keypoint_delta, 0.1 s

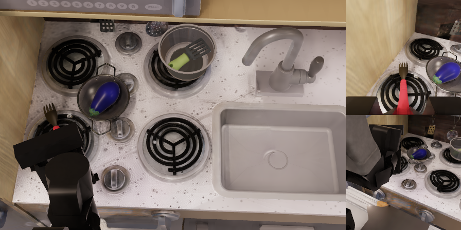R -188 765 260, -35 43 83, 92 0 39, 18. Camera 798, 0 91 41, 100 0 0

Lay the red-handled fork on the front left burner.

R500500500476500490525500511
